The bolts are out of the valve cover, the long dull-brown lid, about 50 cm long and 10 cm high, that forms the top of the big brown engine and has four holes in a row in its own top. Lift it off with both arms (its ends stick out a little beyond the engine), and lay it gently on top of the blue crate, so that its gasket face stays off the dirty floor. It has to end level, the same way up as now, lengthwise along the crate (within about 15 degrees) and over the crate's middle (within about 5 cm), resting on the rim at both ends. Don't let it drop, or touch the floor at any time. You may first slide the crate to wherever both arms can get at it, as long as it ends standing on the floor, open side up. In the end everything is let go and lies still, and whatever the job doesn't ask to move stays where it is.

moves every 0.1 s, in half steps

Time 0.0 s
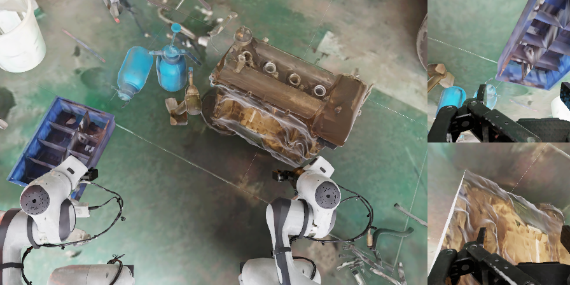C568 R590791338500589545400502497087e574743190 L407788335498588548400500496088e421744186

L483512498498514504500
L468522498495528508500
L445542497492544510494
L434550499488554512494
L427554499488558512491
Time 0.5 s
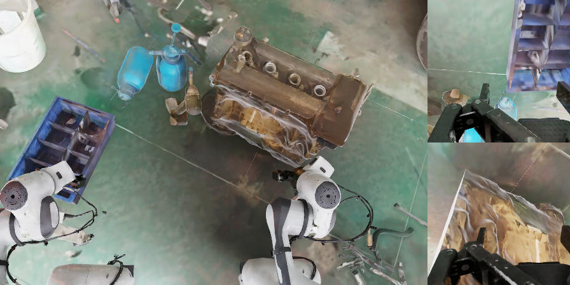C568 R590791338500589545400502497087e574743190 L396797334506591541405492531082e414741189

L427552499489558513500
L433554497490558515492
L433558497488558514500
L434558499488558514493
L434560499488558514500
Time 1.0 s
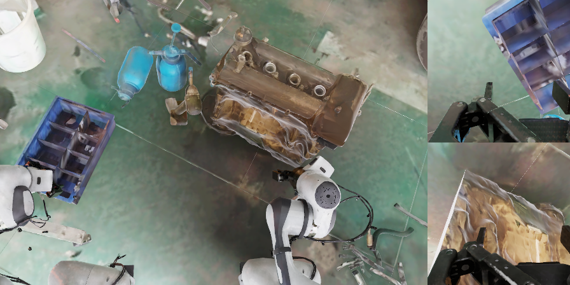C568 R590791338500589545400502497087e574743190 L379812333512596526436487576072e400736200

L439564499489558513491
L441566498489558513495
L443570498489558513492
L448572498489558516500
L455578499489558516493
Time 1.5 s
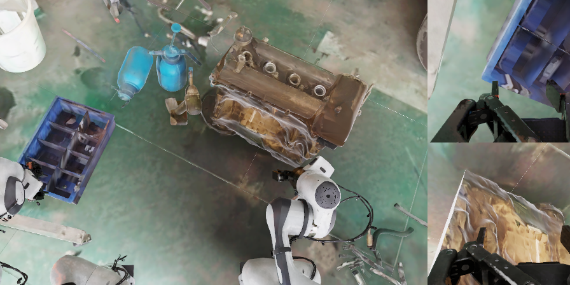C568 R590791338500589545400502497087e574743190 L367828332510599512482490598061e391732212

L459580501490556515500
L469576502491552512493
L476570503491548512500
L488554503493536509500
L492544502495526508500
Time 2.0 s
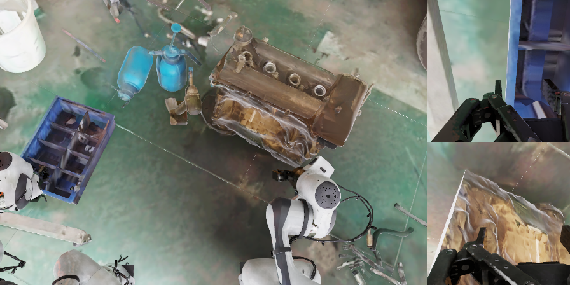C568 R590791338500589545400502497087e574743190 L360847332501600500529499596054e386729227

L496520500499512503500
L497508499
hold
hold
hold
L501518497
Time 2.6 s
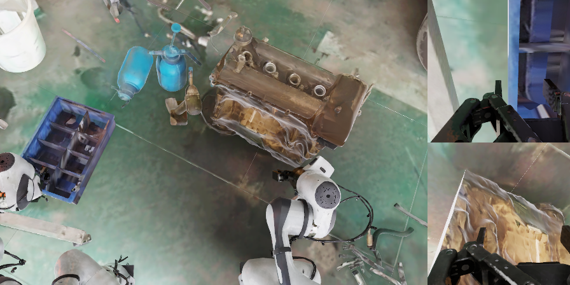C568 R590791338500589545400502497087e574743190 L360849332500600500532500595054e386729229

L500534493
L498548492501500502493
L497540495499500503493
L497532499499500503495
L498518501
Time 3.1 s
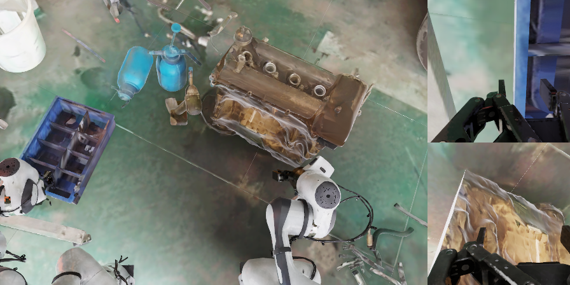C568 R590791338500589545400502497087e574743190 L360857330500600500532500595046e385728233

L497516499500500500496
L498516497
L497518499
L498516501
L497514499
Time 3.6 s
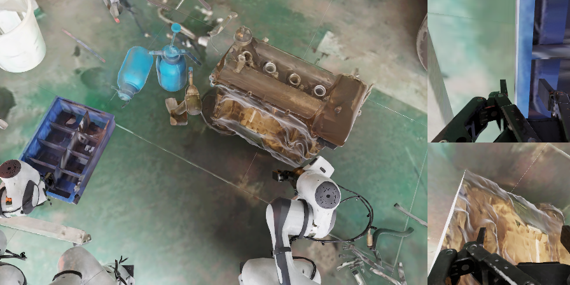C568 R590791338500589545400502497087e574743190 L360861330501600500532500595043e384729235

L497514499499500503493
L497516499501500502493
L498510501501500502495
L497504499500500500465
L497500499498500501464
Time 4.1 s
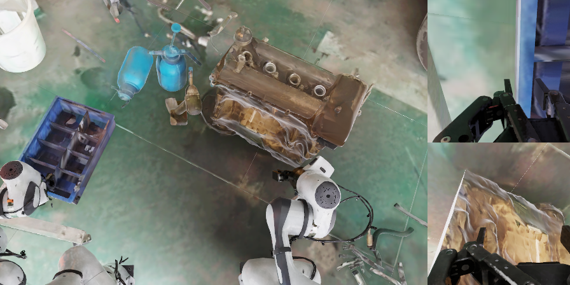C568 R590791338500589545400502497087e574743190 L360863330500600500532500595028e383729237

L497500499498500501467
L500500500498500501478
L497500499500500500487
L497502495500500500493
L497502495500500500493
L497502495500500500493
L497502495
L497502495
L497502495
L497502495
L497502495
L497502495
L497502495
L497502495
L497502495
L497502495
L497502495
L497502495
L497502495
L497502495
R509498495497504506500 L504500495500498500493
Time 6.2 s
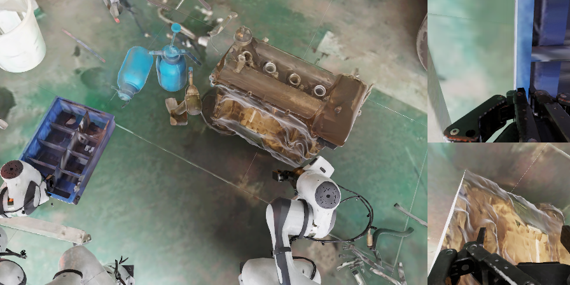C568 R590792338500589545400501497087e574743190 L360863330500600500532500595007e383729237

R517494490493508511500 L510500494500494500493
R532488483488514519500 L528500493498490501493
R539484479485516523500 L540500493498488501493
R549484476482520529500 L557500494500482500493
R552482474482522532500 L563500493500478500493
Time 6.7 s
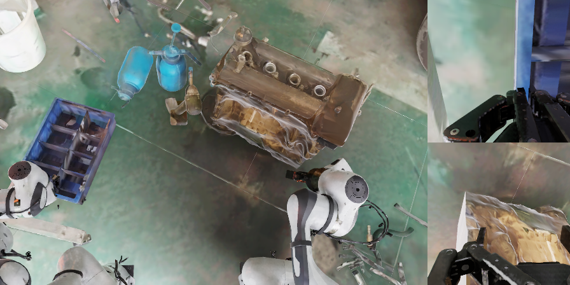C568 R599789333487593535403481514087e574739194 L366863329500600500524500597008e386727237

R500500500500500500500 L500500500500500500493
R500500500500500500500 L500500500500500500493
R492508495499508503500 L475490501
R523494491495504508500 L472488500
R502494503 L475488501
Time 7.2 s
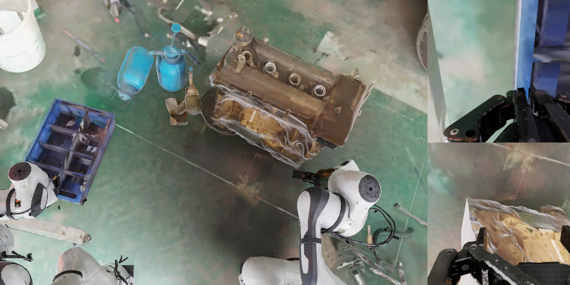C568 R601788332485593534404479517087e574738195 L367862329500600500521500598008e387727236

R492502502 L501496502
L505498501
hold
hold
hold
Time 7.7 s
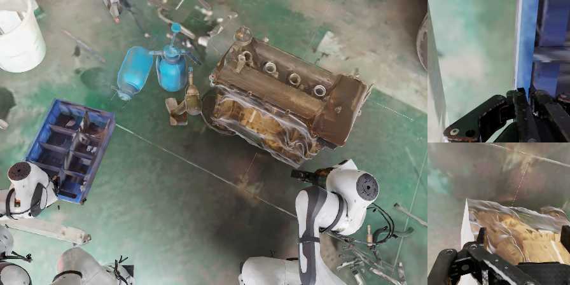C568 R601789332485593533404479517087e574737195 L367862329500600500521500598008e387727235

hold
hold
hold
R507498496499504505484 L501492502
R517494493494506510484 L503482501
R531488486490512518486 L509478495500496500493
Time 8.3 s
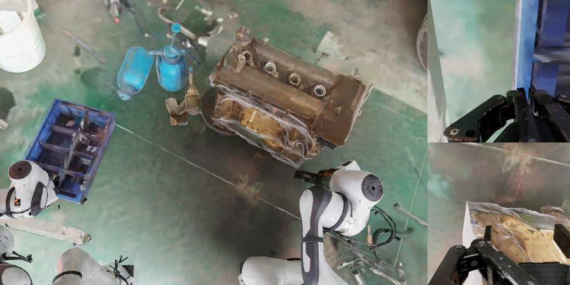C568 R603788330482593532406475521073e574736197 L367860329499600500520501598008e387727234

R537484488485514523500 L516480488
R545482485484518528500 L529488483502494499493
R550480482481522530500 L535494481502492499493
R555478484479522531500 L548498479502488499493
R553476487479522531500 L552498479502486499493
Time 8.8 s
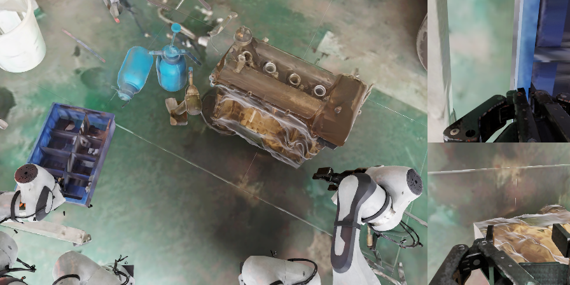C568 R615783326464590523421457543071e578728208 L375858325500600499512501599008e390727227

R553476495482522532500 L567498477502484499493
R554478494482522532500 L575498477502482499493
R555476498482522532500 L586498480500478500493
R556476504481520530500 L593496485500476500493
R553474515481520530500 L600496492502476499493
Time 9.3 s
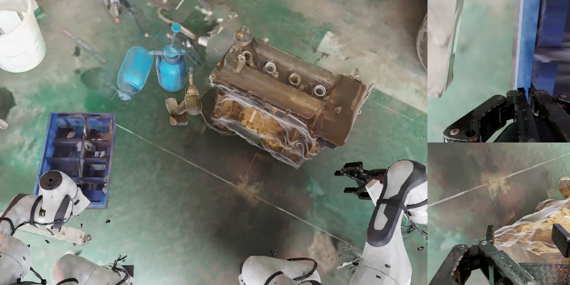C568 R629778326444581518446447565071e586721227 L396858320500600499491501600008e394727221

R552474518480522533500 L602496496502476499493
R550474526482522532500 L599498500502476499493
R549476529482522532500 L602498503502476499493e492498518
R542478540481522530500 L603498509502478499493e492494530
R538478545481520530500 L604498511502478499493
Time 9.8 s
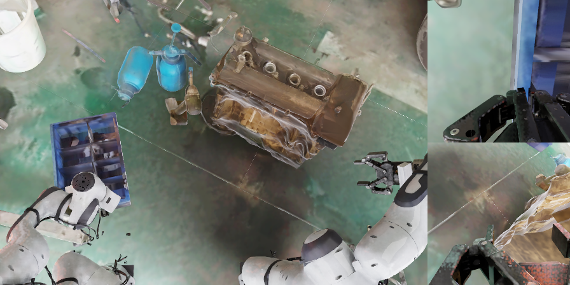C568 R641772333427565520476449583071e595719255 L421857320500600499469500595008e395726226

R533480548481520530500 L603498514502478499493
R531480549482522532500 L601500515502476499493
R529482553482524532500 L601498515502476499493
R525480555482522532500 L602498516499476498493
R521480555481522530500 L602498519499478498493
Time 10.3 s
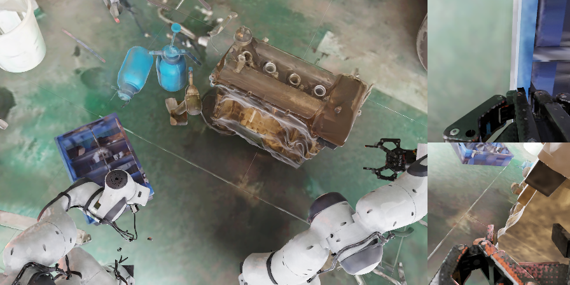C568 R648768347415546527508461592071e604727278 L446858323499600499449500586008e402720240

R519482556481522530500 L601498522502478499493
R513482557481522530500 L604498523502478499493
R509484559482522532500 L604498523501478497493
R501488564482522532500 L604496527499478498493
R495490563482522532500 L602496528500478500493
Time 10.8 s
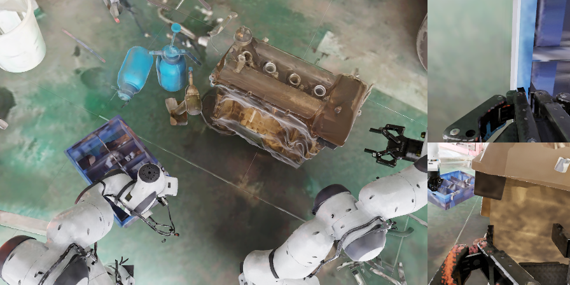C568 R650764362412527538535483592071e610732285 L471858328499600500432500573008e419718255

R489492553483520526500 L605496529502478499493
R485494546485518523500 L604496531501480497493
R484496532489514516500 L604496534501480497493
R485498525491510512500 L603496537499480498493
R492502510495504508500 L606494538500480500493
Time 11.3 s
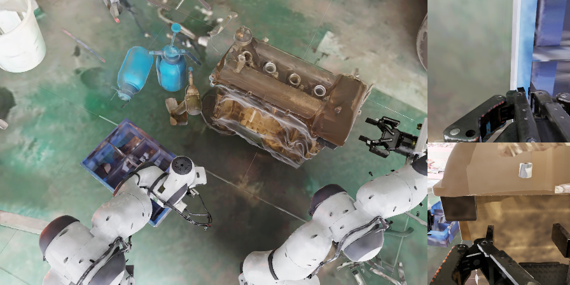C568 R647763370413517547547499588071e607731285 L497858336499600500419500558008e440720263

R496500505 L605494540499482498493
L609492536501482497493
L612494532501484497493
L619492525500486500493
L624492522500488500493
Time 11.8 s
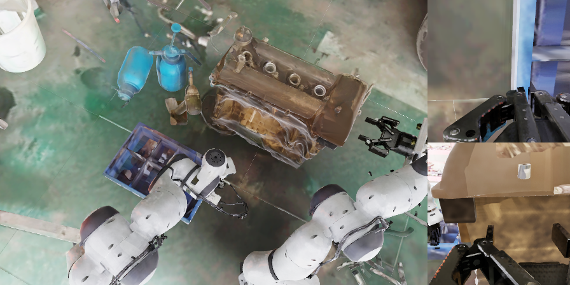C568 R647763371413516547548500588071e607731285 L525859343499600500411500545008e459728268

L623492511500490500493
L620492503502494499493
L606492495
L596492494
L575496493
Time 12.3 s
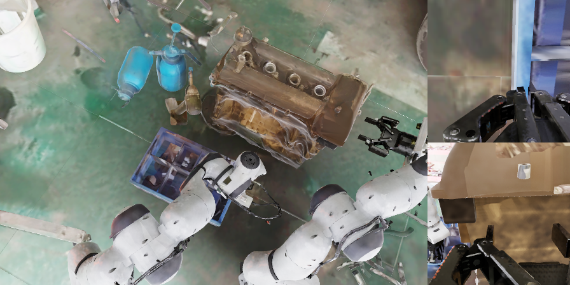C568 R647763371413517547548500588071e607731285 L550859341499600500409499542008e473737271

L561500494e523524512
L543502498e514518512
L531502501
L516502504502502499493
L513504502
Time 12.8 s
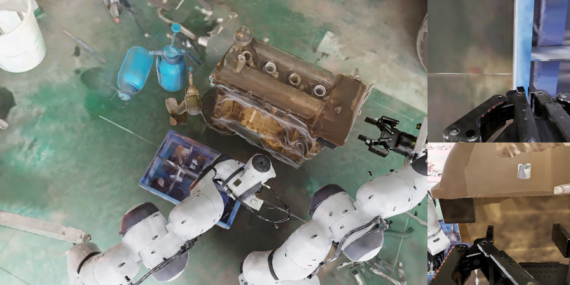C568 R647763371413517547548500588071e607731285 L560862339499600499409499542008e478742273

L508500505
L506500506
L506500506
L506500506
L506500506
L506500506
L506500506
L506500506
L506502506501502497525
L506504506501502497525
L506502506501502497524
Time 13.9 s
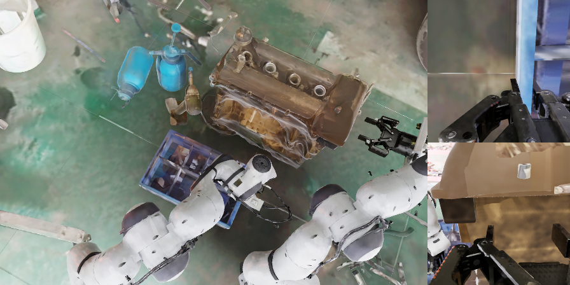C568 R647763371413517547548500588071e607731285 L561862339500600499410500543022e478742273

L500498507502500499514
L498480508502500499505
L495468508
L485442514500500496500
L478428518498498489500
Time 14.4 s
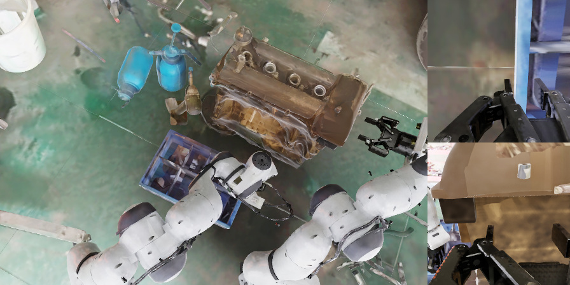C568 R647763371413517547548500588071e607731285 L561855340502600499409503542033e474739272

L462412527497496479500
L454408532495496473500
L442402543497494467500
L437402546497494467500
L430404550496494465500
